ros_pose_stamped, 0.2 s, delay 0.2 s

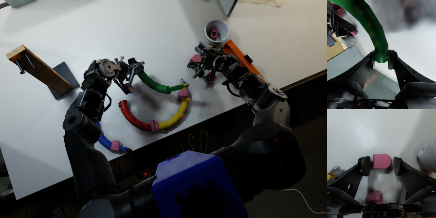R 361 -257 18, 59 26 -76, 40 -92 0, 57. L 397 -16 85, 8 -59 -80, 26 79 -56, 30. Camera 93 12 919, 14 -6 -99, -41 -91 0
right_pose: {position: {x: 0.3609, y: -0.2573, z: 0.0178}, orientation: {x: -0.919, y: -0.192, z: -0.337, w: 0.070}}
right_gripper: {position: 0.0575}
left_pose: {position: {x: 0.3969, y: -0.0164, z: 0.0855}, orientation: {x: 0.113, y: 0.942, z: -0.305, w: 0.077}}
left_gripper: {position: 0.0299}

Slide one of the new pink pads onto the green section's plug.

right_pose: {position: {x: 0.3618, y: -0.2568, z: 0.0157}, orientation: {x: -0.920, y: -0.190, z: -0.336, w: 0.069}}
right_gripper: {position: 0.0535}
left_pose: {position: {x: 0.3968, y: -0.0165, z: 0.0856}, orientation: {x: 0.113, y: 0.942, z: -0.306, w: 0.077}}
left_gripper: {position: 0.0000}
